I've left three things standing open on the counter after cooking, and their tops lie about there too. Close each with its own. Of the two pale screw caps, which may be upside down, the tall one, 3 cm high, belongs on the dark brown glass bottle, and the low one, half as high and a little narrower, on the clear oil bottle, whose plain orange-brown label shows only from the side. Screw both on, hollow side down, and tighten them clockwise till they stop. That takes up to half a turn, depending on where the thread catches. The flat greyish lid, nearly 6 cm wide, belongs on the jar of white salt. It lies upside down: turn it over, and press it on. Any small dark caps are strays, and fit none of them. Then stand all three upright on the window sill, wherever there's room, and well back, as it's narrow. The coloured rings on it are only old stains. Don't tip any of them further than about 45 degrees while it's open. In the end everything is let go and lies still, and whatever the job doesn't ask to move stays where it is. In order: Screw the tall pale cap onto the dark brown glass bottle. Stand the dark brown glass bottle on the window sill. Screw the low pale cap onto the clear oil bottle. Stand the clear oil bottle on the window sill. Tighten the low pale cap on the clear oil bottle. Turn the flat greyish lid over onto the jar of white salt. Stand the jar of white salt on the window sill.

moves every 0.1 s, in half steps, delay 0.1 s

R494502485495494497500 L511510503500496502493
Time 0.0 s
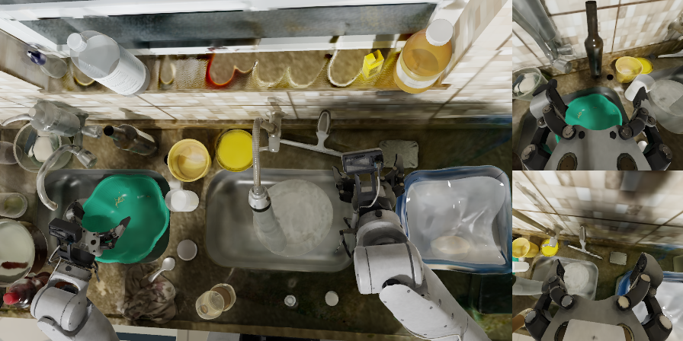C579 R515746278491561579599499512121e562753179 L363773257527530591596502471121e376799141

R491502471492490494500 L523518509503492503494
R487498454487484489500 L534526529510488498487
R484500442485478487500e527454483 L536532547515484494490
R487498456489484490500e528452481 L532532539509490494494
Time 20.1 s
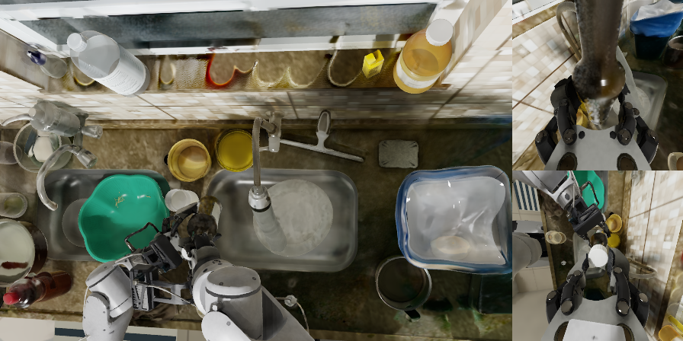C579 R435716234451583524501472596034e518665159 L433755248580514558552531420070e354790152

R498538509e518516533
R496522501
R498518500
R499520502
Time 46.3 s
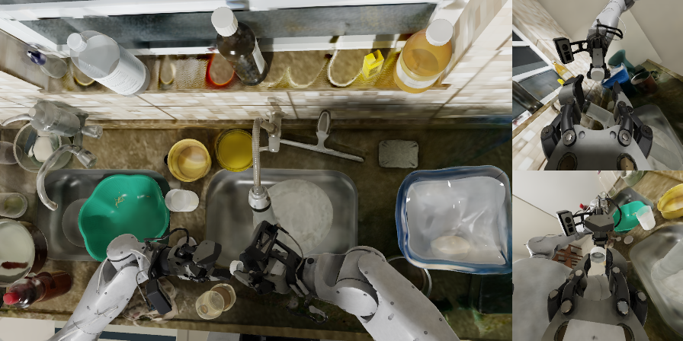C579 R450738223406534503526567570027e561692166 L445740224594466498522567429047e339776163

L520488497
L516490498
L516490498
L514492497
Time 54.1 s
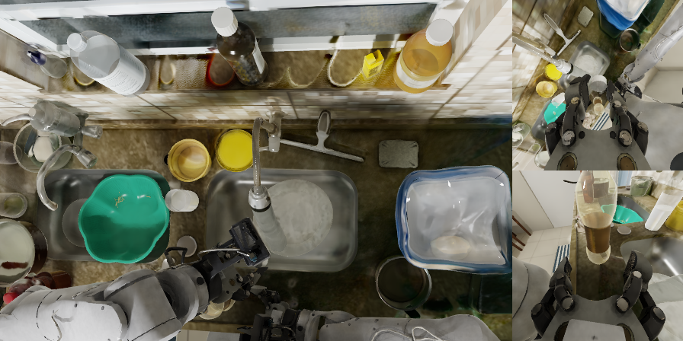C579 R438800193404520520520500598098e558736188 L466714230550584521552490415027e366698202

R444510507
R457506502
R466506502
R466506506
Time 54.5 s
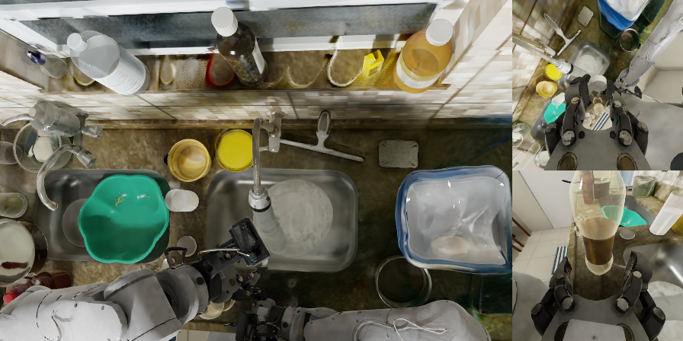C579 R430801194404520520520500598098e551740193 L466714230550584521552490415027e366698202

R468504506
R474504504e485520506
R484502504e494514501
R486500503
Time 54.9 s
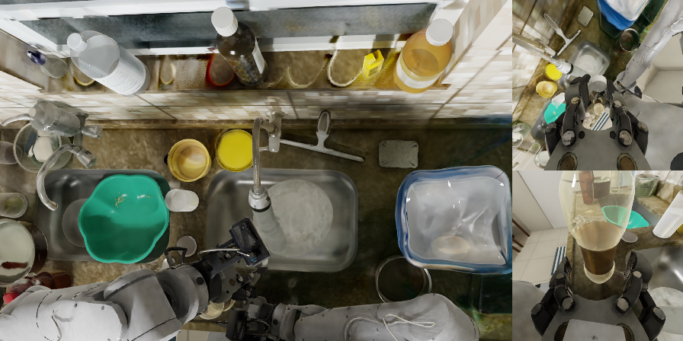C579 R424803195404520520520500598098e547743196 L466714230550584521552490415027e366698202

R487502505
R485502506
R484502504
R484502504
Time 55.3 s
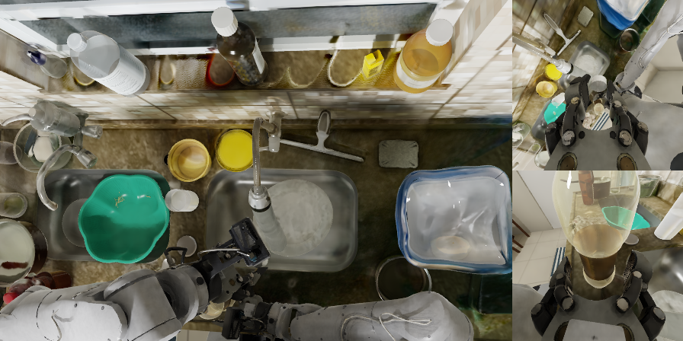C579 R422803196404520520520500598098e546745197 L466714230550584521552490415027e366698202

R489502505
R495500503500500500460
R499500502500500500460
R499500502500500500460
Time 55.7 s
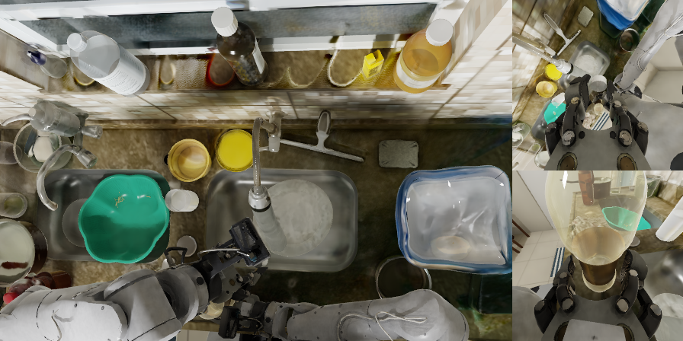C579 R420803196404519520520499598079e544746197 L466714230550584521552490415027e366698202

R499500502500500500460
R499500502500500500460
R500500500500500500460
hold
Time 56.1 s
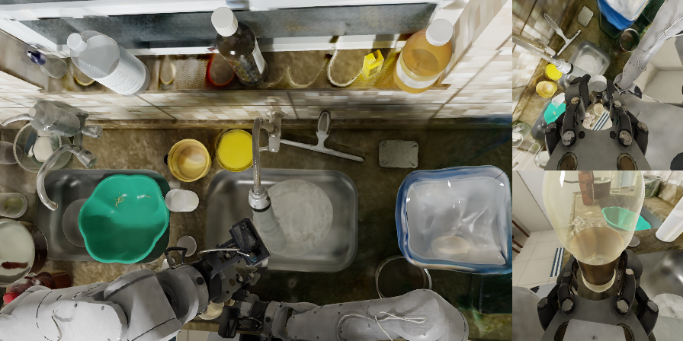C579 R420803196404519520520499598072e544745197 L466714230550584521552490415027e366698202

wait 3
R500480500 L512518505
R500460500 L523538509
R519444512504504499490 L525546508
R539442523507508496490 L522540507e505488497
R541454525507508494490 L516530506e500478490
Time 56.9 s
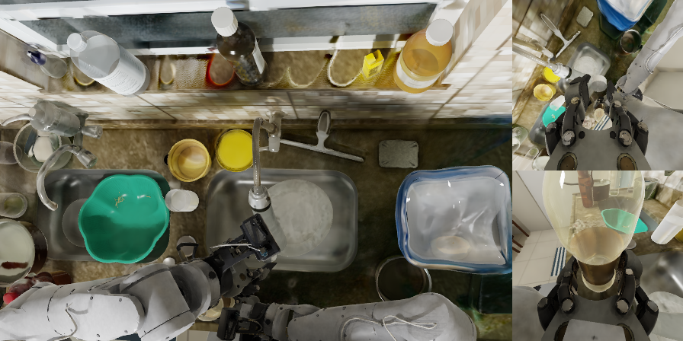C579 R422797197405521521521498598072e548740196 L470721232551584521552490415027e367699203

R550474527509510494490 L506520507
R559488533510512491490 L505514505
R567494537510512489490 L509514502
R545492526507508494490e542486461 L509512502e502486493
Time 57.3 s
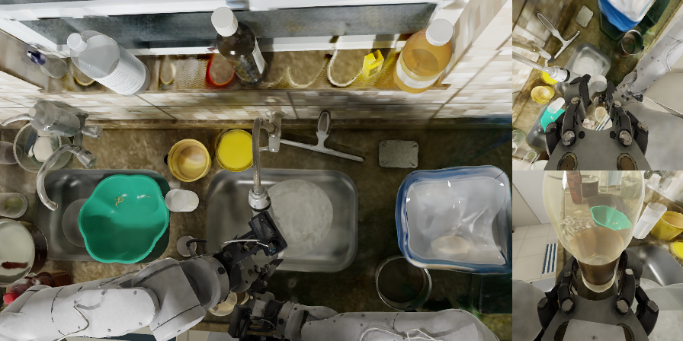C579 R433793203408526529528491596072e556733190 L472724233551584521552490415027e367697202

R545490526506508492490e543488457 L506510501e502480491
R557486531508508492490 L503506503
R565484540512510491490 L503506503
R546488530508508492490 L502504501
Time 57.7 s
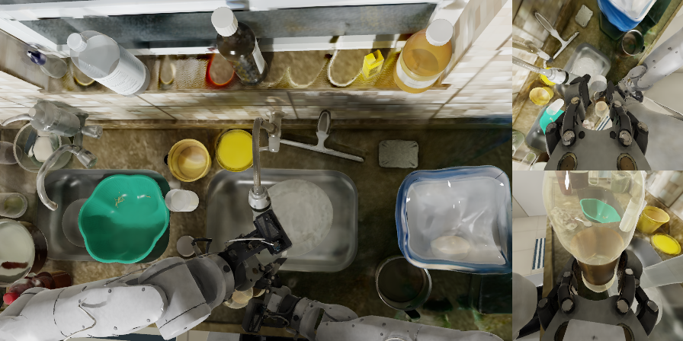C579 R444792209412531535532484593072e565729181 L473726233550584521552490415027e368695202

R542482529506504492490
R551478533508502490490 Le500484492
R562474544510506489490 Le500482490
R543478533509504494490
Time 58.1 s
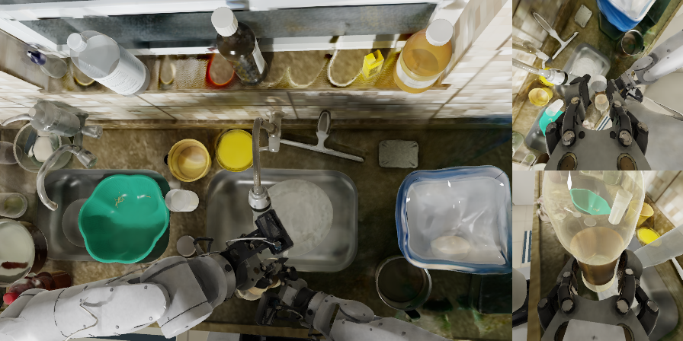C579 R454791215415536539533478592072e571724172 L474727233550584520552490415027e368694201

R541474533509504494490
R550472537506502490490e525504440
R557464550508504490490e526508436
R541468541509504494490
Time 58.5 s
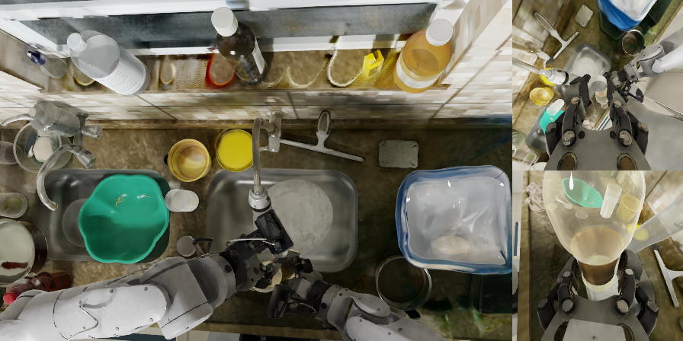C579 R463787220418541540531473591073e575723161 L474727233550584521552490415027e368693201

R538466538509504494490 Le500484490
R544464539506504492490 Le500482490
R553456549508506492490
R538466536507504496490
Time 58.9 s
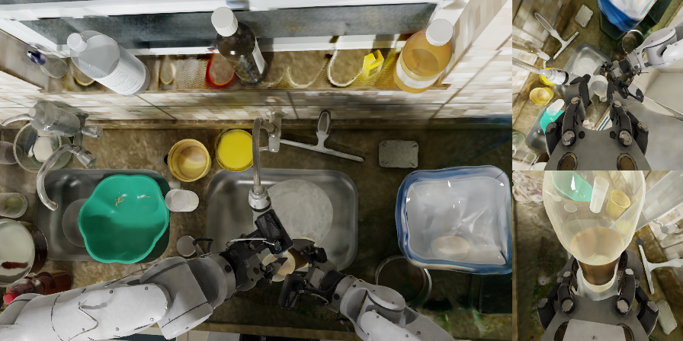C579 R472782228422545543531468589073e578724153 L474727233550584521552490415027e368692199

R536464537507504496490
R542462539504504493490
R549454548506508492490
R536462537505506497490
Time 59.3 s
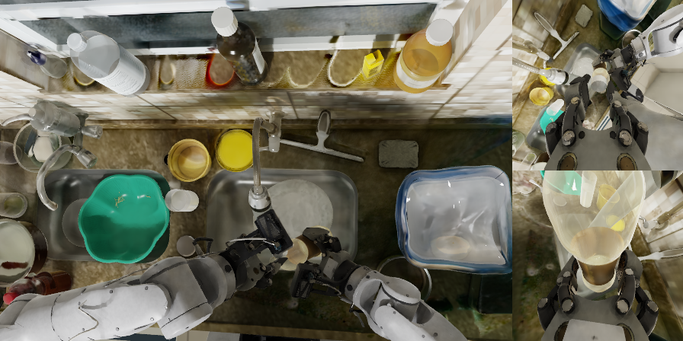C579 R481776235426548546531464588073e579725149 L474727233550584521552490415027e368691199

R527468528505504497490
R527472526503504495490 Le500488492
R525472525503504497490 Le500488492
R519476520
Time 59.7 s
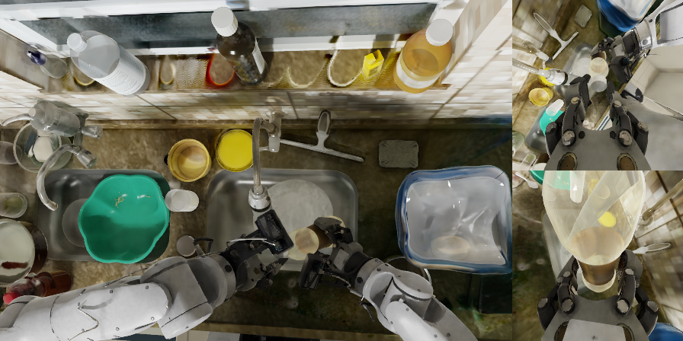C579 R487772240429550549533461586073e579725147 L474727233550584521552490415027e368690199

R516480515504502499490
R514482515
R511484512504502499490
R509486512
